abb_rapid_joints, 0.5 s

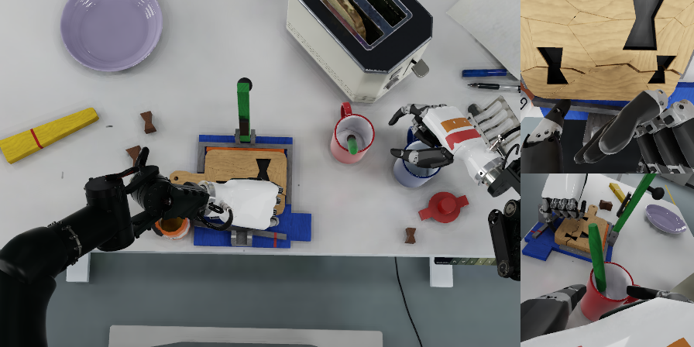R joints 39 -38 35 50 -80 10 32, 487 -250 153, 4 89 -45, 94 12 31, 39, tips -51 103 197, -57 161 213, -54 106 159, -75 108 152, -95 111 146. L joints -69 1 19 -49 131 25 -24, 370 -8 32, -18 2 -98, 0 -100 -2, 81, tips 32 88 187, 34 196 195, 42 129 142, 58 138 132, 77 145 123. Camera 166 -37 1260, 22 1 -97, 3 -100 0
T_ROB_R: MoveAbsJ [39.4,-38.4,35.4,50.0,-79.9,9.8,31.7], vmax, fine, tool0;
T_ROB_R: g_MoveTo 38.5;
T_ROB_R: Set_thumb [-51.0,102.9,196.6];
T_ROB_R: Set_index [-57.2,160.9,213.1];
T_ROB_R: Set_middle [-54.5,106.2,158.5];
T_ROB_R: Set_ring [-75.0,107.6,151.6];
T_ROB_R: Set_little [-95.5,111.2,145.7];
T_ROB_L: MoveAbsJ [-69.4,1.0,19.5,-48.7,131.5,25.2,-24.4], vmax, fine, tool0;
T_ROB_L: g_MoveTo 80.5;
T_ROB_L: Set_thumb [31.8,87.8,187.4];
T_ROB_L: Set_index [34.1,196.2,195.3];
T_ROB_L: Set_middle [42.2,128.8,141.8];
T_ROB_L: Set_ring [57.6,137.9,132.1];
T_ROB_L: Set_little [77.0,145.4,122.8];

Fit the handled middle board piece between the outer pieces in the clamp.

T_ROB_R: MoveAbsJ [34.6,-42.7,36.9,58.2,-76.5,7.5,24.8], vmax, fine, tool0;
T_ROB_R: g_MoveTo 44.3;
T_ROB_R: Set_thumb [-50.9,103.2,196.6];
T_ROB_R: Set_index [-57.2,160.6,213.1];
T_ROB_L: MoveAbsJ [-71.3,4.7,19.6,-57.0,131.4,22.1,-20.6], vmax, fine, tool0;
T_ROB_L: g_MoveTo 86.5;
T_ROB_L: Set_thumb [31.8,88.1,187.5];
T_ROB_L: Set_index [34.2,195.9,195.3];
T_ROB_L: Set_ring [57.6,137.9,132.0];
